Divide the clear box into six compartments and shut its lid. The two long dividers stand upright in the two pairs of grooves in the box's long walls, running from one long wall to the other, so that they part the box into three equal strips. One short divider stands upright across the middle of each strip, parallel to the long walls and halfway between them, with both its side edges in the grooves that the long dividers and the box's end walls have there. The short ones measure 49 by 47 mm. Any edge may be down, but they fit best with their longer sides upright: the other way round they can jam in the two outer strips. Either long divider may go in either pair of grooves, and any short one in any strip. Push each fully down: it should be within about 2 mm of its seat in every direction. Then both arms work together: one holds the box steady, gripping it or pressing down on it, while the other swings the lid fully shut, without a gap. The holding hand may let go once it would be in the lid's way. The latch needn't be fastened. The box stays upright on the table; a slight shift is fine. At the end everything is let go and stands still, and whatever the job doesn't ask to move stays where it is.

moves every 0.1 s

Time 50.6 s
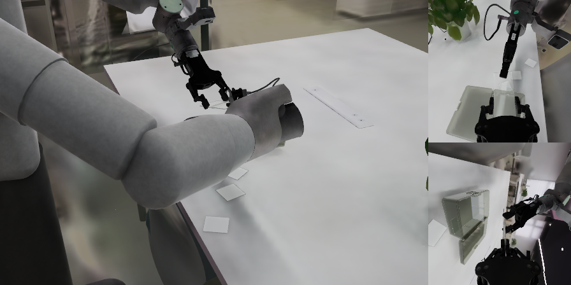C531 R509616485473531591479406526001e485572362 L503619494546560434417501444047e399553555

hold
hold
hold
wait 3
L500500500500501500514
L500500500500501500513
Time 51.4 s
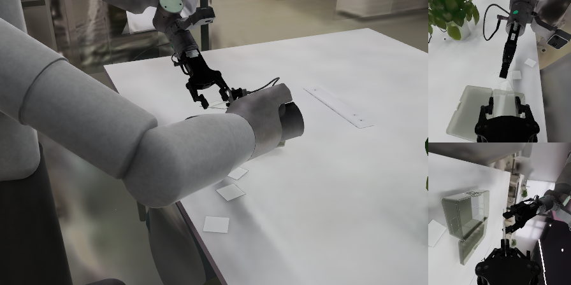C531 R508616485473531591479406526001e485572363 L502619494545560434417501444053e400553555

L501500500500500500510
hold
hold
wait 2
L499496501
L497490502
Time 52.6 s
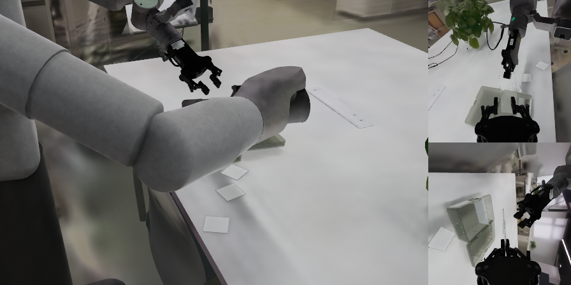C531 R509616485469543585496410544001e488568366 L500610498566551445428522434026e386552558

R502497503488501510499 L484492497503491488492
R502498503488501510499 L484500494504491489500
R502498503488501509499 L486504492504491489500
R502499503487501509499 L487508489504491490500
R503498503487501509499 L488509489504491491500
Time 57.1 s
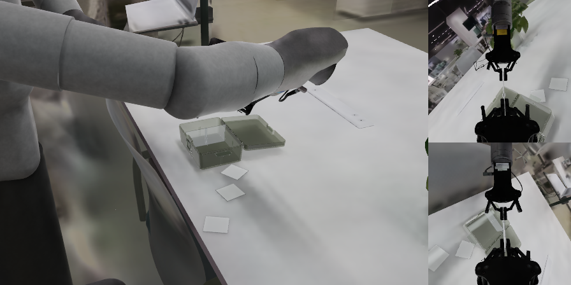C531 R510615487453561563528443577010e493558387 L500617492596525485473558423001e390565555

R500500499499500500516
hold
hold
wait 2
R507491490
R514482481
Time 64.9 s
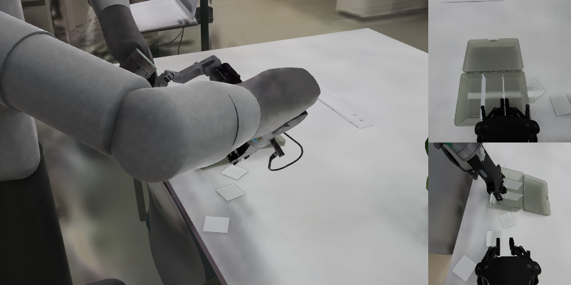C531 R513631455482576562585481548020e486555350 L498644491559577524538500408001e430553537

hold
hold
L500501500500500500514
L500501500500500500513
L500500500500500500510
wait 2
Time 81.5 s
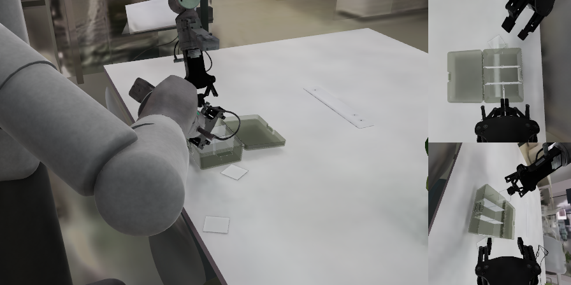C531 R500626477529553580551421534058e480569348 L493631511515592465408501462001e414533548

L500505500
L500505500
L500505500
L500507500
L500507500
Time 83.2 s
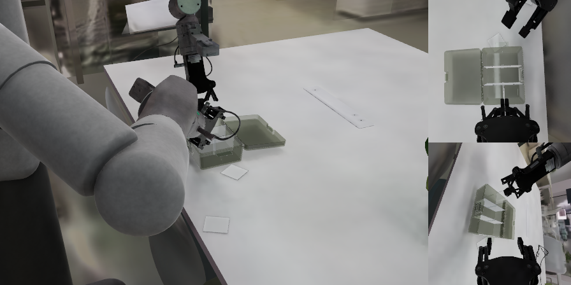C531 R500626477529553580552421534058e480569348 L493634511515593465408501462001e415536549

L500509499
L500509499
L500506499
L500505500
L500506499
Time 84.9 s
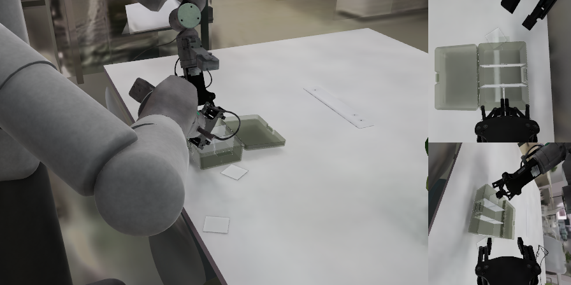C531 R500626477529553580552421534058e480569348 L493642511515592465408501462001e417540548

L500505500
L500505500
L500506500
L500504500
hold
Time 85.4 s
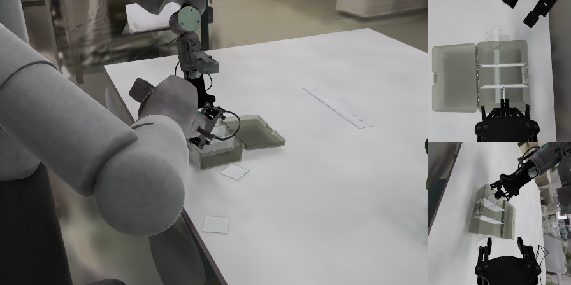C531 R500626477529553580552421534058e480569348 L493644511515592465408501462001e417541548

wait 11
L499501501501500501514
L499501501501500501514
L499501500500500500510
hold
hold
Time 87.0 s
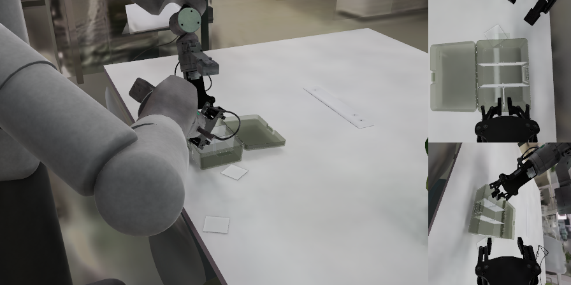C531 R500626477529553580552421534058e480569348 L493645511515593466408501462013e417541548

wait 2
R503502499494498504500 L500485501
R507504498488496508500 L499472504
R514498501488496508500 L503475500494494500507
R515497502488496508500 L506485493488489501507
R515499502487495508500 L505493491486487503505
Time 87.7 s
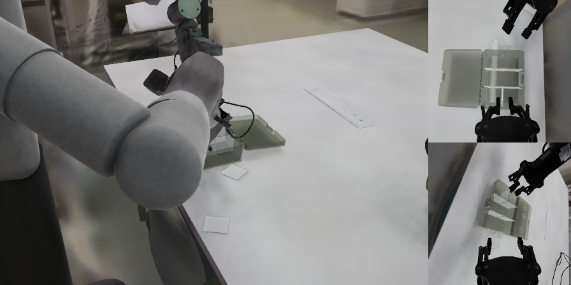C531 R502630475513573567560440553058e485564354 L494636509517588457412494453019e414539550

R515499502488495508500 L504495492486487503500
R515499502488496508500 L504495492486487502500
R514501502487496508500 L504495492486486502500
R514503502487495508500 L505495492486487502500
R513505502487495508500 L505495492486487502500
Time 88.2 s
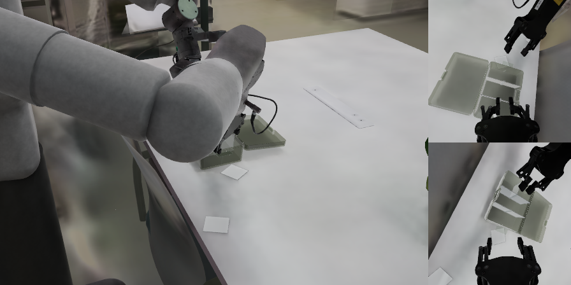C531 R507632474493588548563467570058e491559368 L496632503526575440425477438020e410545552

R513507502487496508500 L505495492486487502500
R512508502488496508500e505498540 L504495491486487503500
R512515502488495508500 L503495490485487503500
R512521502487496509500 L503495490486488502500
R508514502492498505500 L501498495492493501500
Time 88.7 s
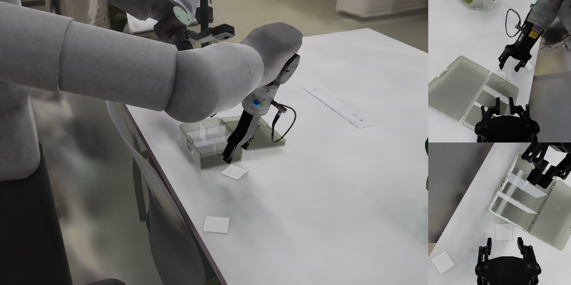C531 R512640473476594526561493579058e492559387 L498629499538561430441458431020e405550554

R503512504497499501500 L500499497495496501500e493508502
R501514502498499501500e499498513 L502498497495496501500
R499516500e498498514 L501499497495496501500
R502512500498499500500 L500499497496496501500
R502509501 L500499498497497500500
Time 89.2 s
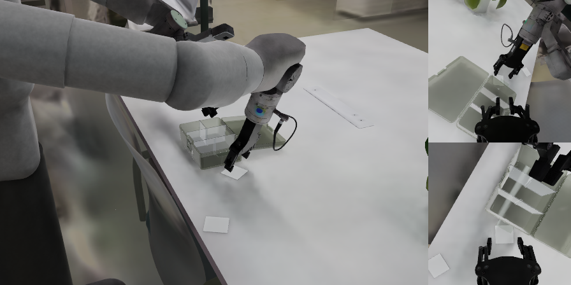C531 R513646474474594523560497580058e491559394 L499628497542556428446452431020e403553554

R500508501 L500499499498498500500
R500508500 L501499499498498500500
R501507500499500501500
R500507500e499496510 L500500499498498501500
R499507500e499495509 L501499499
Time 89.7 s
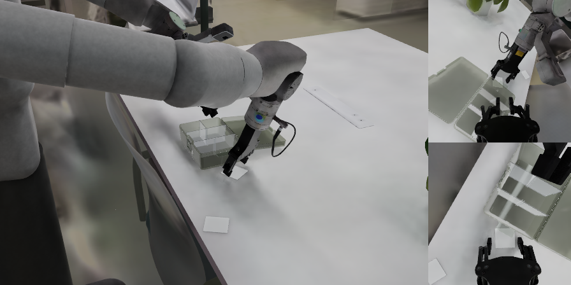C531 R512650474472593522560499580058e490560398 L499628497544554428448449431020e402553554

R503504499498499499500 L500500499499499500500
R503501500
hold
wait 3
R500502500
R501504500
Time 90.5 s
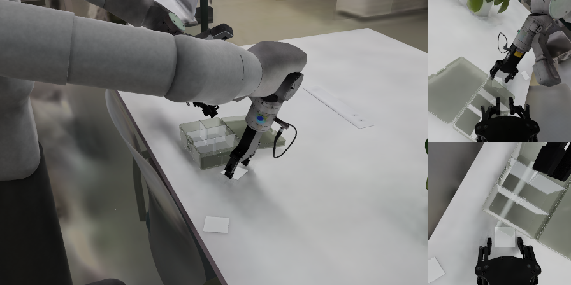C531 R513651474472594521559500580058e490560400 L499628496544553428449449431020e402554554

R500504500
R499506500
R500507500
R500507500
R500506500
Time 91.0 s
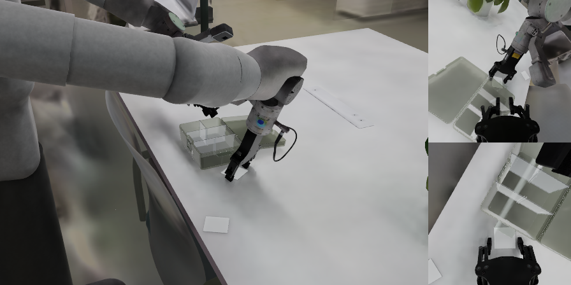C531 R513653474472594521559500580058e489561401 L499628496544553428449449431020e402554554

R499504500500500500495
R499503500500500500495e501496501
R499503500500500500495e501496500
R500503499500500499495
R500503499500500499495
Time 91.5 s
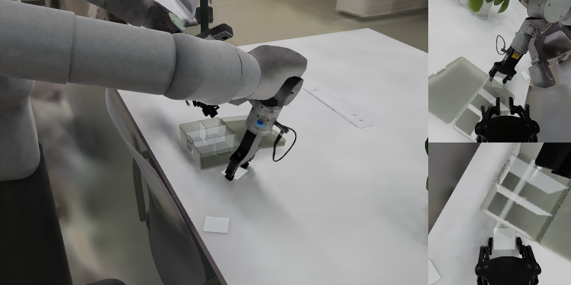C531 R513653474472594521560500580052e489560401 L499628496544553428449449431020e402554554

R500503499500500499495
R501502499500500499495
R501502499500500499495
R501502498500501500495
R502502498499501500495
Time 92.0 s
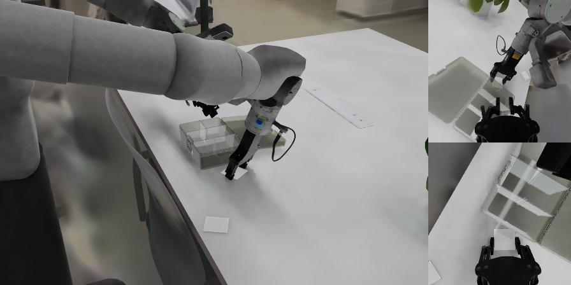C531 R513653475472594521559499580046e490560401 L499628496544553428449449431020e402554554

R502502498499500500495
R500502498500500500495
R499502499500500500509
R499502499
R499502499
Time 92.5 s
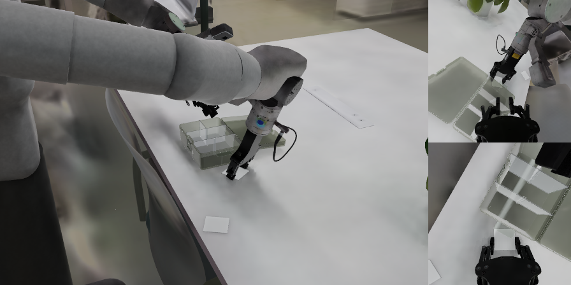C531 R513653475473594521560499580046e490560401 L499628496544553428449449431020e402554554

R499502499
R499502498
R499502498
R499502499
R499502499
R499502499
R499502499
R499502499
R499502499
R499502499
R499495499
R499488499
R504488497
R509492496
R512497493
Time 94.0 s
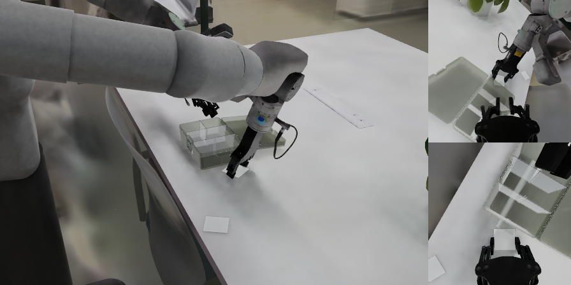C531 R514651473472594521559500581046e490558399 L499628496544553428449449431020e402554554

R515497492
R516498490 L502497496493494501500
R515498490 L504494492487489502500
R509492494 L502496490486488503500
R504486499 L503495489486488503500
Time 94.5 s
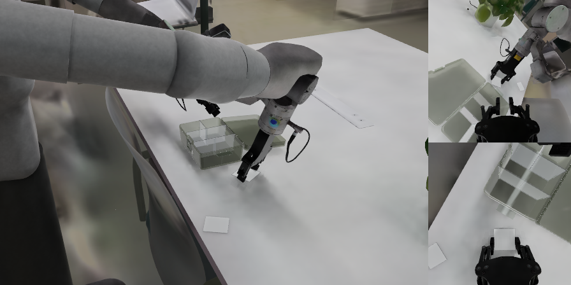C531 R519649469472594520559500581046e491557398 L502625494554542427461436434020e399557555

R503472501e507477491 L502495489487489502500
R505463500501502499500e509471487 L502496490488490502500
R509468498 L501497493491493502500
R504469500505505499500 L501496492490492501500
R499466502508509500500 L503494491487489501500
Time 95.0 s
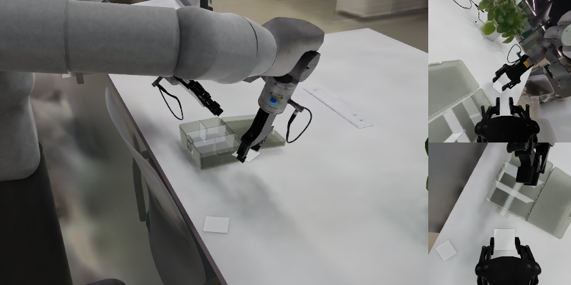C531 R518636469474593526564497577046e494548391 L504621490567528431474422443020e396561555

R502475500505507500500 L500499492492494502500
R501480501505507499500 L501498492492493502500
R497480505508510499500 L504493492487489502500
R496478504509512500500 L501495487485489503500
R496480503508512500500e499492471 L502496488486489502500
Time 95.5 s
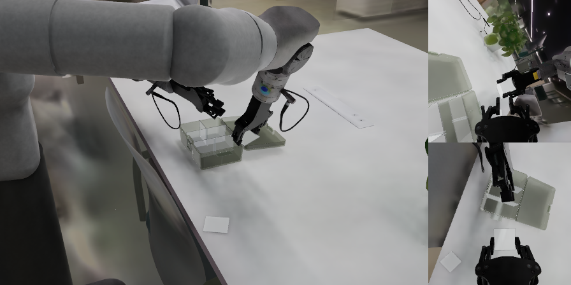C531 R517626471480589541576488563046e495544378 L506619486578517440486411457020e394565554

R498487501505507500500 L501497491492493501500
R499489501505505500500 L500498491493494502500
R499489503506507500500 L503495493491493501500
R497489502506508500500 L501497491491494501500e494517495
R498494500503505500500 L500499494494496501500e493515496
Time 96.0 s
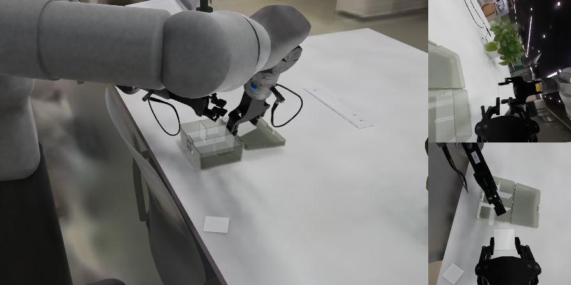C531 R515622472486585550583483553046e494543370 L507617483585510448492405469020e392570553

R499495500502503500500 L499500497497499500500
R500493502503504500500
R499492502504505500500
R499493502504505500500
R498493502504505500500 Le495507498
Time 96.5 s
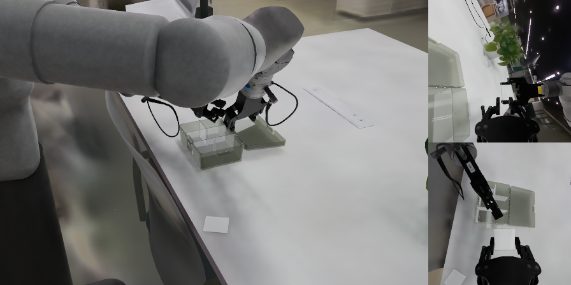C531 R514620473490583556587480545046e493544366 L506617482585509448492405470020e391572552

R499495501502503500500 Le494508498
R500497499
R501498500
R502498500
R502498500
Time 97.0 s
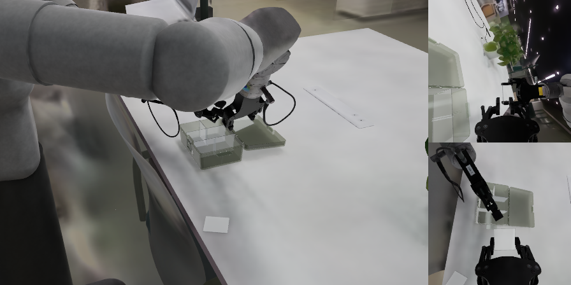C531 R514619473491582556587479544046e493544364 L506617482585509448492405471020e390573552

R501498501
R501498501
R501498500
hold
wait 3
L507502496
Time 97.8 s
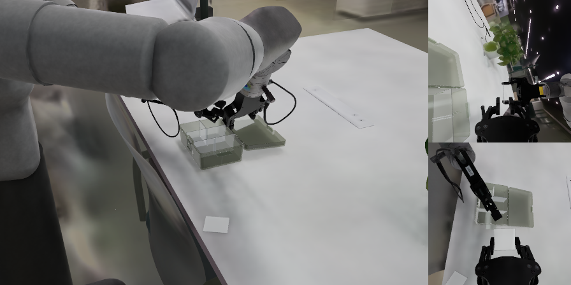C531 R514619473491582557588479544046e493544364 L507618482585510448492405470020e390574551

L511503492499500500500
L512502490
L510501493498500500500
L509501495e503512493
L505500497e499511495
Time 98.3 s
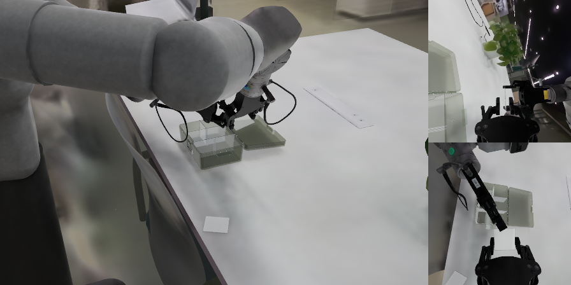C531 R514619473491582557588479544046e493544364 L512619479584509447492404472020e394578549

L504500498
L504501497
L505500496
L506500496
L506499497
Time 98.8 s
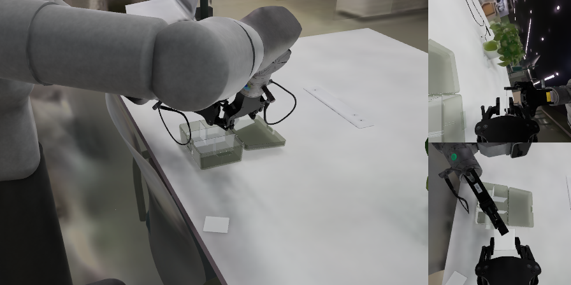C531 R514619473491582557588479544046e493544364 L514619477585509447493404473020e395580547

L504498499499500499480e499507496
L502498500499500499480e497506497
L500501500500500500489
hold
hold
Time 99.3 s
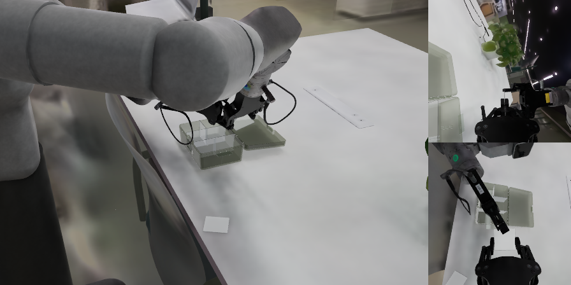C531 R514619473491582557588479544046e493544364 L514619477585508447492404473001e395581547

hold
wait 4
R500500500501500500514
R500500500501500500512
R500501500500500500507
L500497500
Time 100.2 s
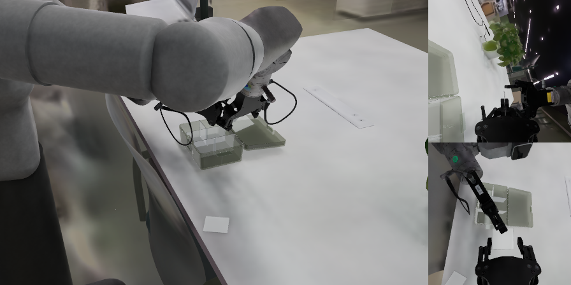C531 R514618473491582557588479543057e493544363 L514619477584508447492404472001e395581547

L500498500
L500498500
R501491493 L501498500
R502480486
R495491482500505500500 L498499503504504498500
R484509482500509499500 L496500505509508497500
R479518484499507500500 L498501509510506498500
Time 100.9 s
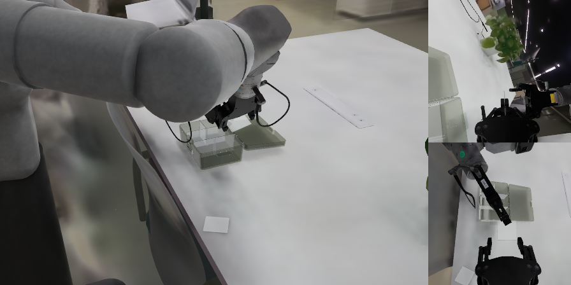C531 R511617467496582557590478537057e490544356 L513619477581510442487407466001e395579548

R477519483499507501500 L498500508510506497500
R477520482500509501500e489517477 L497502507511509497500
R477518483500507501500e489517480 L498502508510507497500
R477520483500508501500 L499500509510507497500
R476521482499509501500 L496502507511509497500
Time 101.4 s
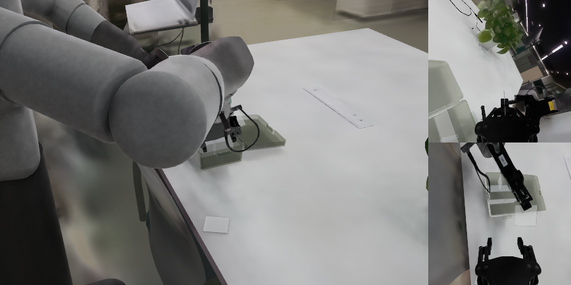C531 R501626460505582557595478523057e486550347 L511619480572517433476415453001e397574550

R477519484499507501500 L499501509510507497500
R487510491500503501500 L497501509511508497500
R495503496 L496501509513510496500
L497500511515511496500
L496501511515511496500
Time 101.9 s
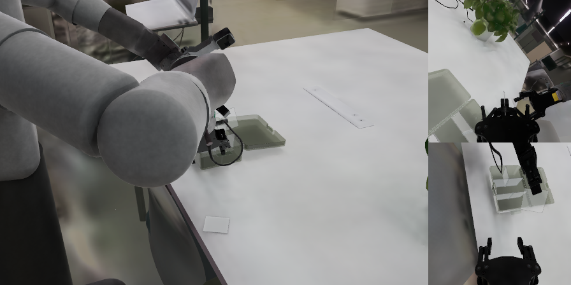C531 R496630456507582556596479519057e484552344 L508620483560529426461430441001e399569552

L497500511515511495500
L496501511515511495500
L496500510515511495500
L496500510515512496500
L497500510514512496500
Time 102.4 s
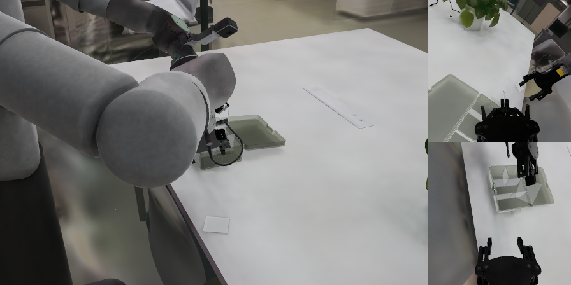C531 R496630456507582556596479519057e484552344 L505621488547545424442451435001e402562553

L498500510514511495500
L496502509515511495500
L496502509515512496500
L496501509515512496500
L497501509515511495500
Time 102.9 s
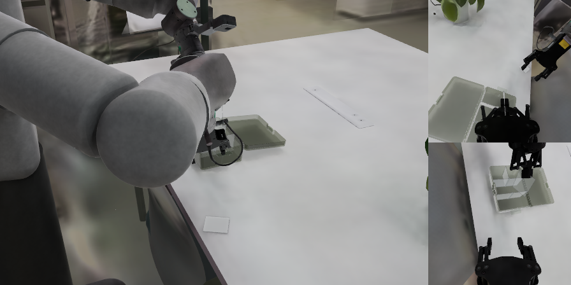C531 R496630456507582556596479519057e484552344 L502623493535562430425474440001e406556552

L496502508514512495500e505492499
L495502507514513496500
L496502507514512495500
L496503508515511495500
L496506504510508497500
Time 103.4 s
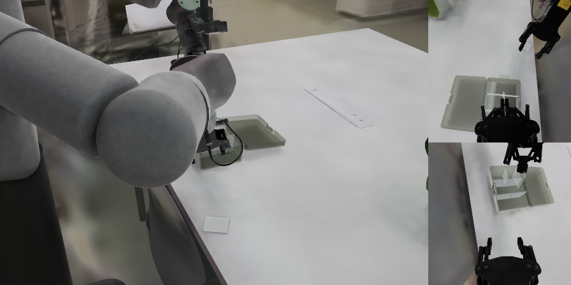C531 R496630456507582556596479519057e484552344 L500625497527576441412494453001e408551552

L498506502505505498500
L498508502504504499500
L499507502503503499500
L500505501503502499500
L500506502503501500500
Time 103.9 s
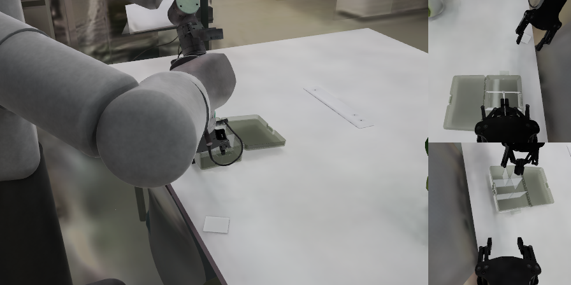C531 R496630456507582556596479519057e484552344 L499628498525579444409499458001e409551552

L499506502503502500500
L499505502
L500503501
L501501501
hold
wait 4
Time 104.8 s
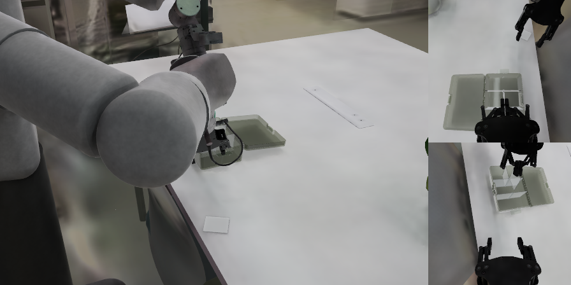C531 R496630456507582556596479519057e484552344 L499630498524580446409500459001e410551551

hold
L500503500
L500506500
L500507500
L499507501
L500506499504500501500
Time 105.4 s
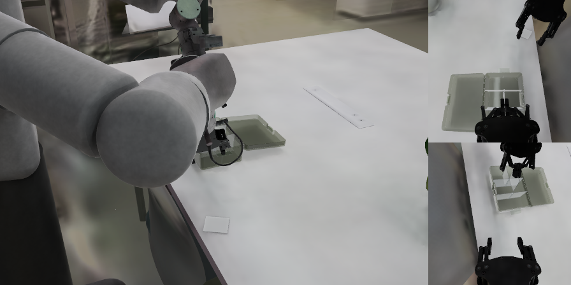C531 R496630456507582556596479519057e484552344 L499632498524581447409500459001e411551551

L500506498508500503500
L501504494509501504500
L502502495506501503500
L501500497
hold
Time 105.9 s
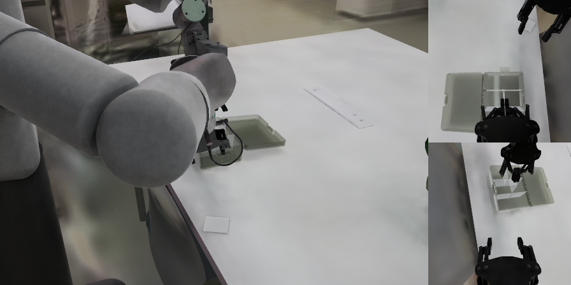C531 R496630456507582556596479519057e484552344 L499634497520587455408500460001e415550549

hold
hold
L500508501
L500515500
L499518499
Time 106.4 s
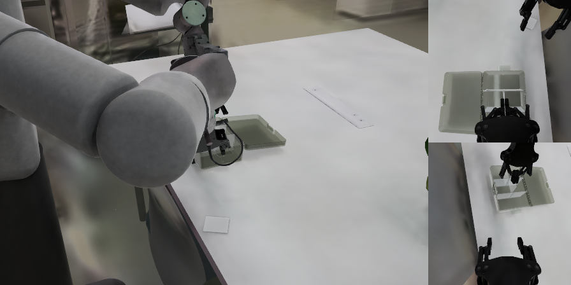C531 R496630456507582556596479519057e484552344 L499637497520587455409500460001e416551548

L499515499
L499511499
L499509499
L499508499
L499508499
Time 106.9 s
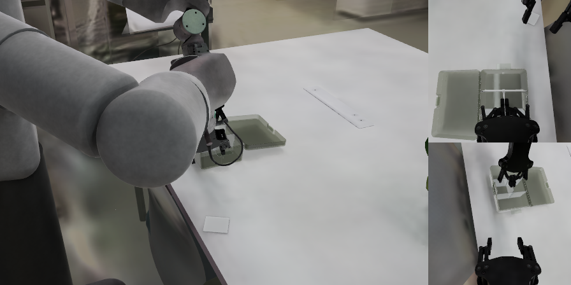C531 R496630456507582556596479519057e484552344 L499642497520587455409500460001e416553548

L499506499
L499506499
L500507499
L500505499
L499502499
